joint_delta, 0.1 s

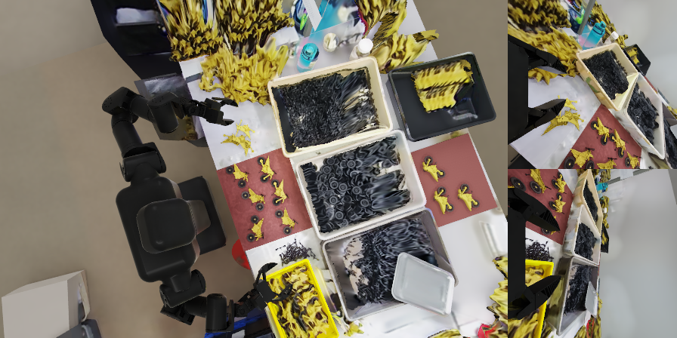R joints 22 -9 -48 -161 -27 63 37, 370 -335 195, 93 26 -26, 27 -96 0, 94. L joints 21 58 47 -157 34 83 -34, 384 351 175, 69 -16 -70, -56 -73 -39, 60. Camera 343 -13 1511, 3 8 -100, 94 -34 0

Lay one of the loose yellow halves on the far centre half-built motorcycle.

L554616528538554480505499
